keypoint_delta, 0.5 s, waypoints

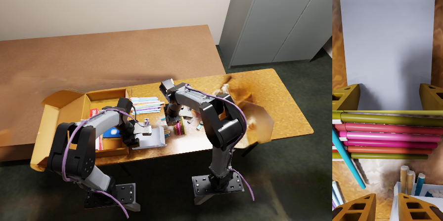R -1 789 437, -18 98 1, 17 5 -98, 19. L -156 812 360, 31 95 2, 9 -1 -100, 60. Camera 854, -2 85 53, 100 2 0

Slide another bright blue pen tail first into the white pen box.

R558494583500503473511499485 L500504498498500496496500505
